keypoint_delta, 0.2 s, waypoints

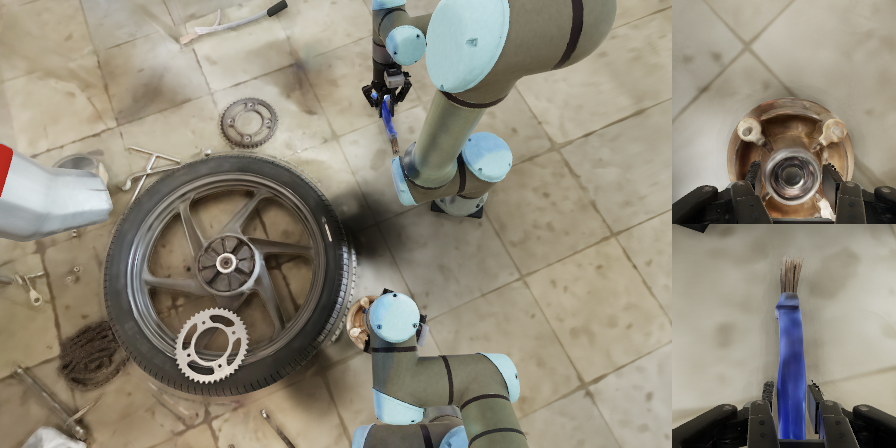R 144 970 628, 7 94 -33, -98 0 -20, 30. L 93 923 35, 0 100 1, -35 1 -94, 53. Camera 994, 0 96 29, 100 0 0

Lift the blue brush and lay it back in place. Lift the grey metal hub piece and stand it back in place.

R500498500513501503488501498 L500498500494500482506501514
